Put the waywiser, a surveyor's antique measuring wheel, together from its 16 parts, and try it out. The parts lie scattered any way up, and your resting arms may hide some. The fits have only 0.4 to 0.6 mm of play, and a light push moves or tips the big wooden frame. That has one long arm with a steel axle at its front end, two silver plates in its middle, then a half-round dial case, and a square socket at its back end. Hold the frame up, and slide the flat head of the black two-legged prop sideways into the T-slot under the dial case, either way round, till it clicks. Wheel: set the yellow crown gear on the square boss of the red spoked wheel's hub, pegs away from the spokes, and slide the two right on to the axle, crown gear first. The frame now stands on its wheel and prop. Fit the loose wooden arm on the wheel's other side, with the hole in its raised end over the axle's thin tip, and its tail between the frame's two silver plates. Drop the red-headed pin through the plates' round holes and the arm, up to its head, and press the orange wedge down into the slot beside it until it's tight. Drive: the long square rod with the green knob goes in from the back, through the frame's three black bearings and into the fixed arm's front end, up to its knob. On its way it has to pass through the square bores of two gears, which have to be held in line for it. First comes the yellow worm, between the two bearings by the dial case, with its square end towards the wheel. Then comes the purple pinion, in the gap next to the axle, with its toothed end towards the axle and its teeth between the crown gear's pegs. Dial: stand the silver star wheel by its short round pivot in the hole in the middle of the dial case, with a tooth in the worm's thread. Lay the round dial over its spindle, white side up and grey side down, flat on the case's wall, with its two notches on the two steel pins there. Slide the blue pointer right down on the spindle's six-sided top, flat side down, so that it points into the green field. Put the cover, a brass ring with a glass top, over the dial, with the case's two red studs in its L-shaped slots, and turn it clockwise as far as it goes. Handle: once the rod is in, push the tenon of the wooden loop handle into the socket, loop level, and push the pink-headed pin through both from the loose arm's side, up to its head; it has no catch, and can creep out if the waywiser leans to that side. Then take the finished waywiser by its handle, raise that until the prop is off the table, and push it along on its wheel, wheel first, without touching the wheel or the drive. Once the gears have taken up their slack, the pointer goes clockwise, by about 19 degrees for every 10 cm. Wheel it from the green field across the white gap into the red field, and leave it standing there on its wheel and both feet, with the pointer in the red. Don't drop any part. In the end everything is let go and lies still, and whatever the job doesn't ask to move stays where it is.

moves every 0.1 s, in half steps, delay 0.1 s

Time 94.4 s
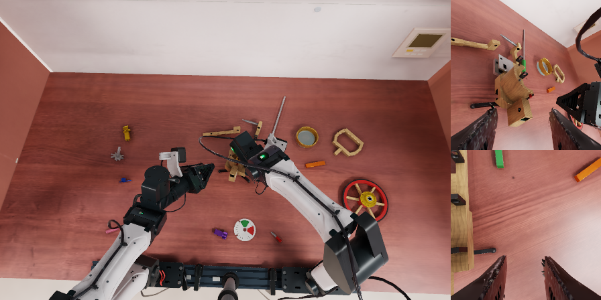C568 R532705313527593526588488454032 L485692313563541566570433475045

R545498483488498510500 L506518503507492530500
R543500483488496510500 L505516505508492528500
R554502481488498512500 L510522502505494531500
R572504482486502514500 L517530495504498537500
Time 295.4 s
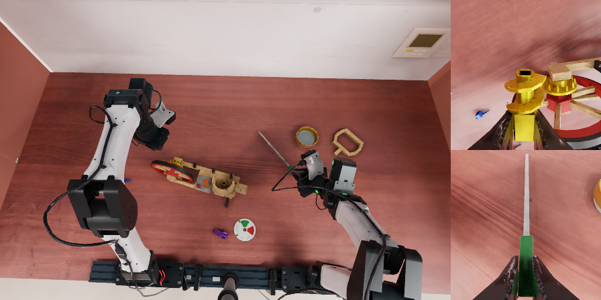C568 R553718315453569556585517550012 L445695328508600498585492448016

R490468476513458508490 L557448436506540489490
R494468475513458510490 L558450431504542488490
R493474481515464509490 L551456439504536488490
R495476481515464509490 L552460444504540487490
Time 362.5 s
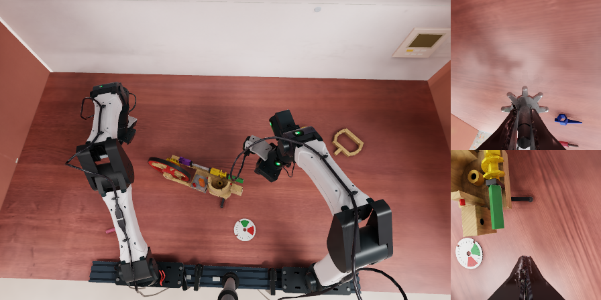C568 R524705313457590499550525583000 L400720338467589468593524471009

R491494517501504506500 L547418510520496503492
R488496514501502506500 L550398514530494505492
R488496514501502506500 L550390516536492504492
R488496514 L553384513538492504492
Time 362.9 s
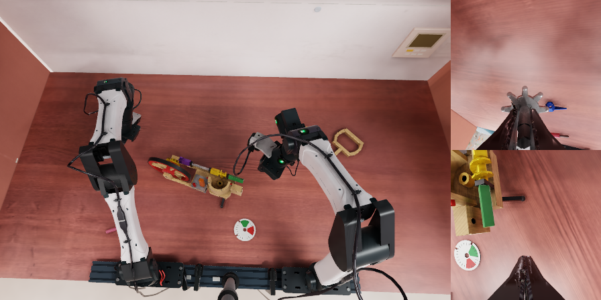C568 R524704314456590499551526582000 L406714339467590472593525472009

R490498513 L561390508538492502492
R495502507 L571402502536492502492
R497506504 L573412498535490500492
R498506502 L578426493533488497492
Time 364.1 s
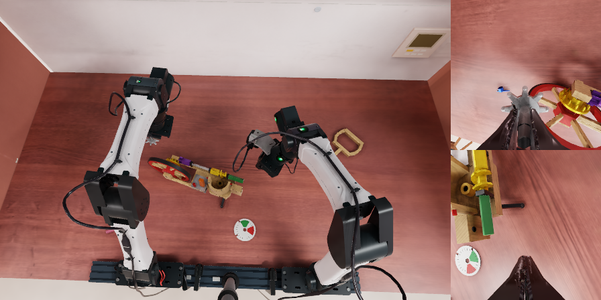C568 R522704316454589500551527582000 L442690336472596504595528489009

L585478451521484485492
L584480447521484483492
L580482444519484483492
L577484442517484483492
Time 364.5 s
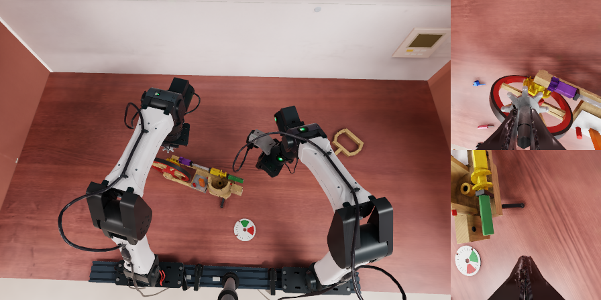C568 R522704316454589500551527582000 L455690329477597509597523495009

L575486439517484481492
L575490439515484480492
L573494437513484480492
L573498439514484478492
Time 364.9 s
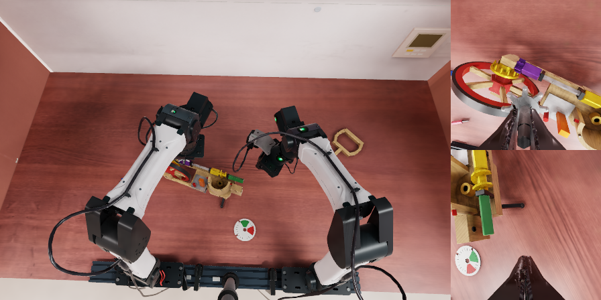C568 R522704316454589500551527582000 L469690320485598514599515500009

L573500437512484478492
L575502441512484476492
L578506448510484475492
L571506453510484475492
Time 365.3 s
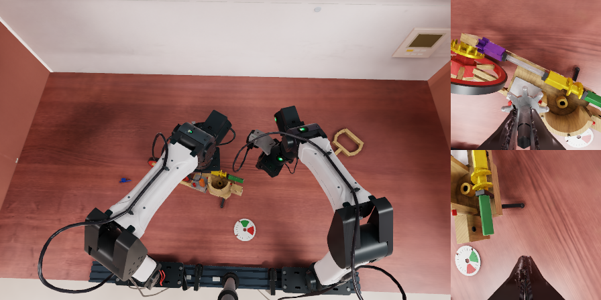C568 R522704316454589500551527582000 L482693312494598518600505504009

L549502463507486481492
L535506469505486485492
L530510477507488485492
L529514474506492487492
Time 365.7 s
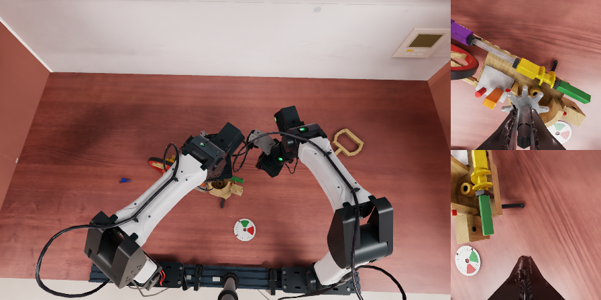C568 R522704316454589500551527582000 L490696309499598520600499509009

L522510475504494488492
L511504484505494493492
L504502490507494495492
L499504494507496497492
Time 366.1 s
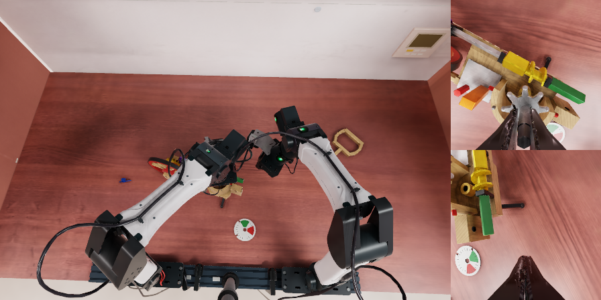C568 R522704316454589500551527582000 L492699307501598520599496511009

L495504495507498497492
L494506497509498497492
L492506499508498499492
L492500497508498499492
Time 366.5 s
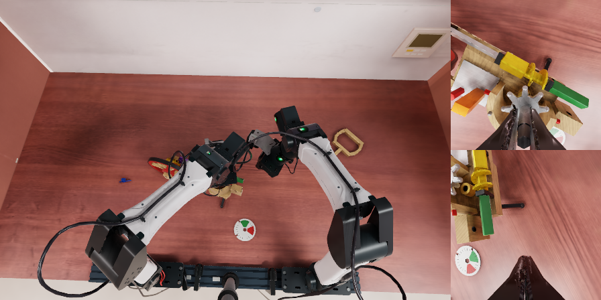C568 R522704316454589500551527582000 L492702307502598520599496511009

L494494497508498499492
L494492497508498499492
L494490497508498499492
L494490497508498499492
L494490497508498499492
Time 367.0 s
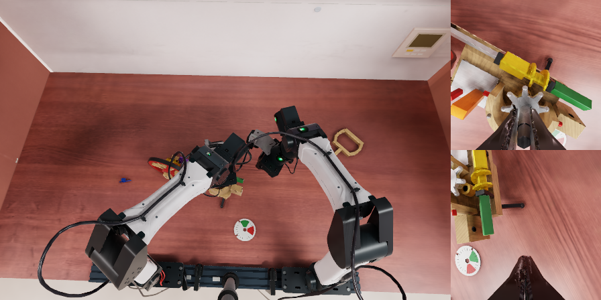C568 R522704316454589500551527582000 L492703307502598521599496511009

L494488499506498499492
L496490501
L500496500
hold
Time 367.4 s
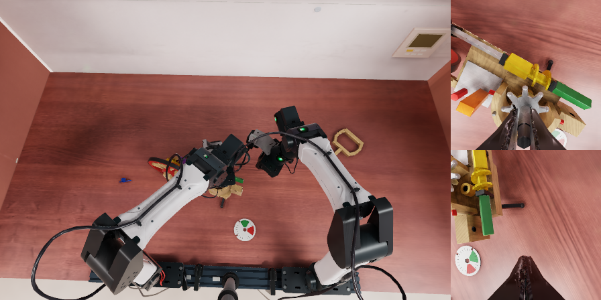C568 R522704316454589500551527582000 L491701307502597524599495512009

hold
hold
hold
L505504497
L507508495502502498492
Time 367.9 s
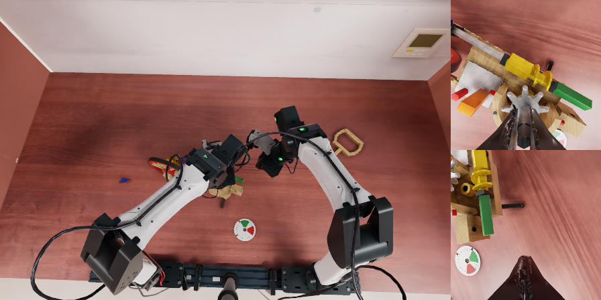C568 R522704316454589500551527582000 L491702307502597524599495512009

L507512495
L505514493
L503508496
hold
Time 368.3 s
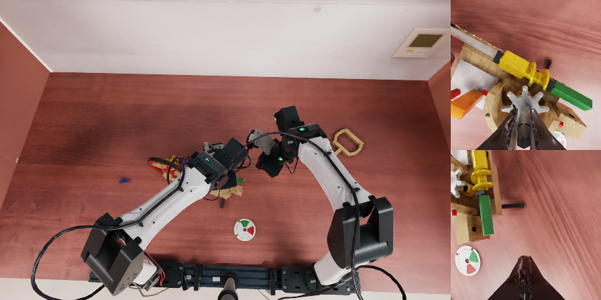C568 R522704316454589500551527582000 L492704306503597524599495511009

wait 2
L497502504
L495506505
L495506505
L495504503
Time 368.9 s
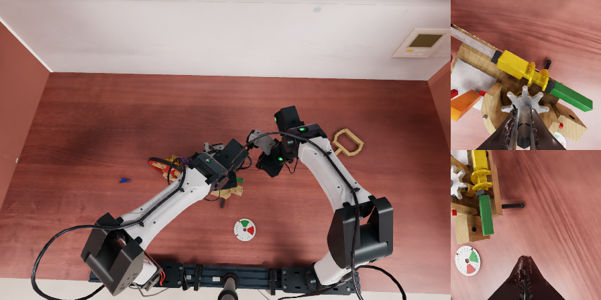C568 R522704316454589500551527582000 L493704306503597525599494511009

L498502502
L498502502
L496502501
L498502502
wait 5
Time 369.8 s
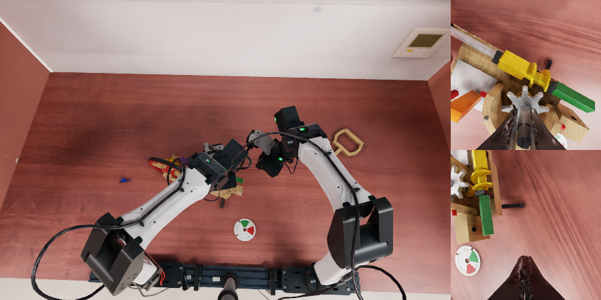C568 R522704316454589500551527582000 L492705306503597525599494511009

hold
L500504500
L500506500
L502512498
L503518494
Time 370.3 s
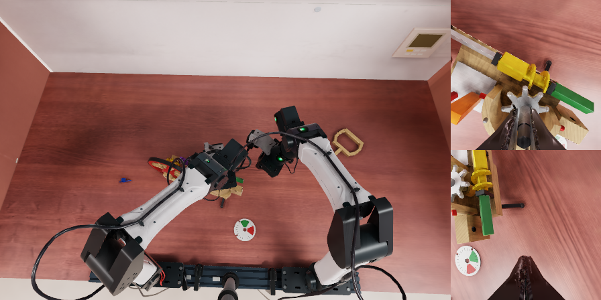C568 R522704316454589500551527582000 L492705307503597525599494511009

L501522494
L501528492
L499532492495500503492
L499532492493500505492
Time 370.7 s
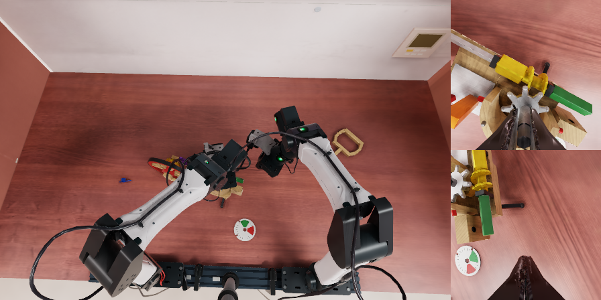C568 R522704316454589500551527582000 L493705307505596527599492511009

L498532489493500505492
L500532490493500505492
L500532490491500505492
L498532488491500505492
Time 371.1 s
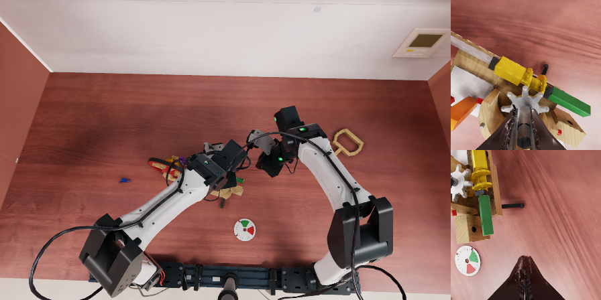C568 R522704316454589500551527582000 L493705307505596528599492511009

L498532488491500505492
L498532488491500505492
L498532488491500505492
L498532488491500505492
L498532488491500505492
L498532488491500505492
L498532488491500505492
L498532488491500505492
L498526489493500505492
L499520492493500503492
L499514492
L499508494496500501492
L501502494
L499496496498500502492
L497494491495500503492
L494492487493502505492
L495492491495502503492
L499492494
L501492496
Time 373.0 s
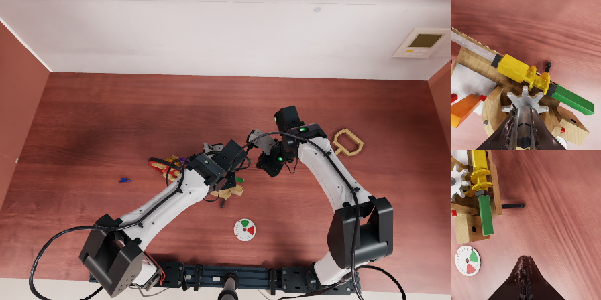C568 R522704316454589500551527582000 L492705307504596527599493511009

L501492496
L501492496
L501490496
L504490501
L506490503
